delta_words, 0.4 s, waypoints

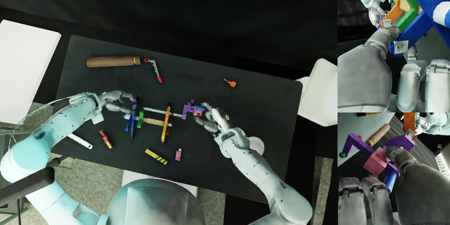R 119 1171 49, -86 47 19, -30 -16 -94, 23, tips -48 -81 197, -45 -111 198, -27 -79 96, -7 -82 91, 12 -87 82. L -156 1154 66, 80 35 -49, 12 71 69, 27, tips -50 77 194, -50 115 195, -26 78 96, -7 82 92, 11 86 82. Camera 1287, 0 100 4, 100 0 0

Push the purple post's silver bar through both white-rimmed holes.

R left 5 away 1 tipaway 0 close 23t500500500i500500500r500500500 L right 0 tipaway 0 close 27t500500500i500500500m500500500r500500500
